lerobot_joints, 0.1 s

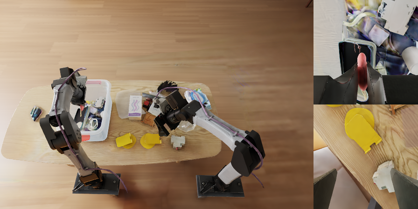R joints 41 93 77 -46 -21 -3, 235 -25 150, 9 56 -83, 78 -56 -29, 85. L joints 18 107 94 -56 2 17, 385 437 133, 35 7 -93, 2 -100 -6, 11. Camera -129 11 961, 53 1 -85, 2 -100 0
{"right_j1.pos": 41.4, "right_j2.pos": 93.1, "right_j3.pos": 77.0, "right_j4.pos": -46.0, "right_j5.pos": -20.8, "right_j6.pos": -3.2, "right_grip.pos": 98, "left_j1.pos": 18.1, "left_j2.pos": 107.2, "left_j3.pos": 93.6, "left_j4.pos": -55.5, "left_j5.pos": 2.4, "left_j6.pos": 16.7, "left_grip.pos": 13}

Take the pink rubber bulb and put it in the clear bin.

{"right_j1.pos": 40.3, "right_j2.pos": 90.1, "right_j3.pos": 70.6, "right_j4.pos": -48.7, "right_j5.pos": -20.4, "right_j6.pos": -18.8, "right_grip.pos": 99, "left_j1.pos": 18.3, "left_j2.pos": 109.7, "left_j3.pos": 91.3, "left_j4.pos": -53.1, "left_j5.pos": -0.9, "left_j6.pos": 17.0, "left_grip.pos": 0}
